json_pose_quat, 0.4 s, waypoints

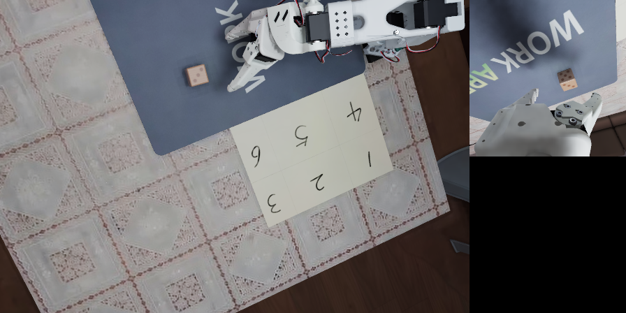R 256 -67 69, 48 -15 -87, 50 85 13, 70. Camera 416 -61 737, -15 21 -97, -90 38 22
{"arm": {"position": [0.256, -0.067, 0.069], "rotation": [0.258, 0.269, 0.928, -0.007], "gripper": 0.070}}

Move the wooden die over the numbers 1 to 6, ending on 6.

{"arm": {"position": [0.279, -0.060, 0.065], "rotation": [0.249, 0.162, 0.955, -0.030], "gripper": 0.061}}
